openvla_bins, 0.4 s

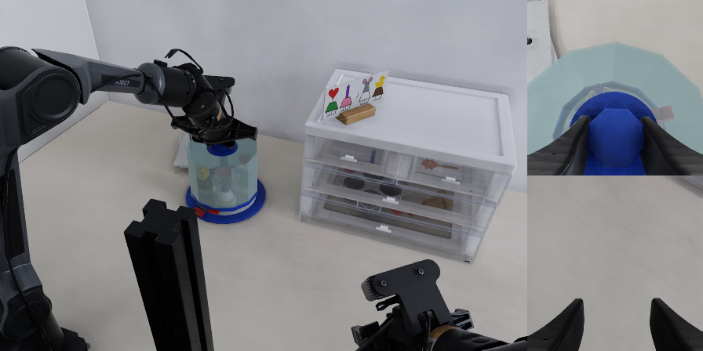R 145 196 567, -26 14 96, 93 -22 28, 45. L -85 -70 901, 12 28 95, 98 15 -17, 32. Camera 657, 0 -78 -62

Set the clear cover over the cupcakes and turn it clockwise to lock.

128 128 128 128 128 128 117 128 133 132 128 128 128 38
